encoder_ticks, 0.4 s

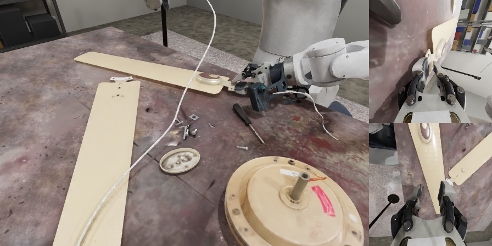R joints -104 59 85 -115 -34 -46 -16, 347 -253 201, 7 41 -91, 98 16 15, 41. L joints 101 -55 -54 -117 -7 15 -26, 287 5 24, 37 -82 -45, 11 -44 89, 11. Camera 806 355 384, -51 -57 -65, -74 67 0
863,2721,3017,735,1666,1530,1864,41,3201,1425,1439,718,1974,2221,1751,11

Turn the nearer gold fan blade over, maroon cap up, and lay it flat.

857,2747,3006,736,1663,1547,1834,42,3171,1409,1446,718,1957,2319,1727,0
